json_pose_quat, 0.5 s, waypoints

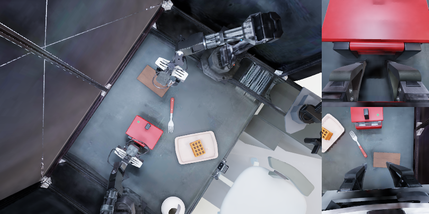R 172 -193 164, -3 49 -87, 100 3 -1, 62. L 127 155 22, 4 -66 -75, -100 -5 -1, 34. Camera 81 -21 1182, 4 -6 -100, -83 -55 -1
{"right": {"position": [0.172, -0.193, 0.164], "rotation": [0.185, -0.677, -0.692, -0.170], "gripper": 0.062}, "left": {"position": [0.127, 0.155, 0.022], "rotation": [0.240, 0.678, -0.644, 0.261], "gripper": 0.034}}

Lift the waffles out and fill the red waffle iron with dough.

{"right": {"gripper": 0.063}, "left": {"position": [0.123, 0.153, 0.018], "rotation": [0.244, 0.678, -0.645, 0.254]}}
